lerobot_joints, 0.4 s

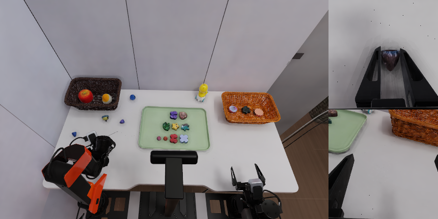R joints -1 2 -2 2 5 -11, 127 -319 125, 100 7 -6, 8 -98 19, 94. L joints -13 92 -4 -47 35 -28, 275 369 17, 69 42 -59, 52 -86 -1, 21. Camera -111 29 900, 56 0 -83, 2 -100 2
{"right_j1.pos": -0.7, "right_j2.pos": 1.7, "right_j3.pos": -1.8, "right_j4.pos": 2.0, "right_j5.pos": 4.5, "right_j6.pos": -11.3, "right_grip.pos": 100, "left_j1.pos": -13.3, "left_j2.pos": 92.4, "left_j3.pos": -3.7, "left_j4.pos": -47.0, "left_j5.pos": 34.5, "left_j6.pos": -28.1, "left_grip.pos": 23}

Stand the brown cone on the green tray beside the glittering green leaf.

{"right_j1.pos": -0.7, "right_j2.pos": 1.7, "right_j3.pos": -1.8, "right_j4.pos": 2.0, "right_j5.pos": 4.5, "right_j6.pos": -11.3, "right_grip.pos": 100, "left_j1.pos": -14.0, "left_j2.pos": 85.1, "left_j3.pos": -17.5, "left_j4.pos": -20.6, "left_j5.pos": 29.5, "left_j6.pos": -38.6, "left_grip.pos": 0}
